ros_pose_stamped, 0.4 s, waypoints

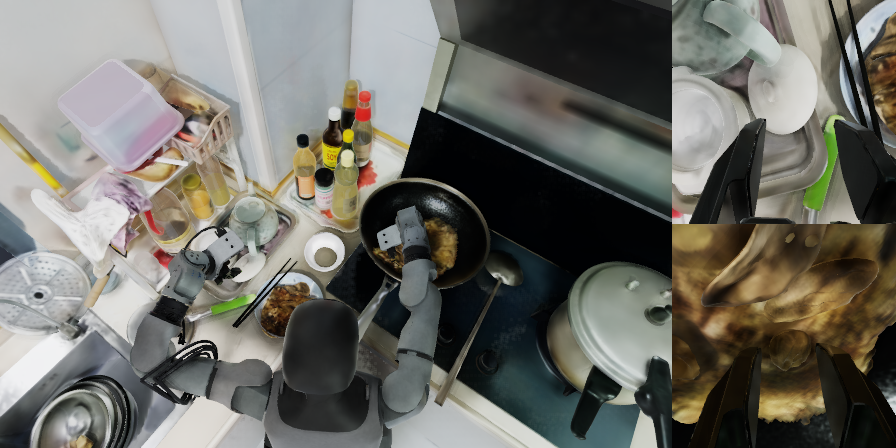R 421 -203 89, 22 -26 -94, 96 24 16, 29. L 293 250 140, 45 -31 -84, -72 -69 -13, 40. Camera -115 -16 1017, 53 3 -85, 7 -100 1
right_pose: {position: {x: 0.4214, y: -0.2030, z: 0.0891}, orientation: {x: 0.614, y: 0.770, z: -0.034, w: 0.170}}
right_gripper: {position: 0.0286}
left_pose: {position: {x: 0.2934, y: 0.2500, z: 0.1396}, orientation: {x: 0.875, y: -0.393, z: 0.278, w: 0.051}}
left_gripper: {position: 0.0400}

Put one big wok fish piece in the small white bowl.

right_pose: {position: {x: 0.4203, y: -0.2021, z: 0.0886}, orientation: {x: 0.616, y: 0.768, z: -0.036, w: 0.171}}
right_gripper: {position: 0.0176}
left_pose: {position: {x: 0.2934, y: 0.2499, z: 0.1397}, orientation: {x: 0.875, y: -0.394, z: 0.279, w: 0.051}}
left_gripper: {position: 0.0408}
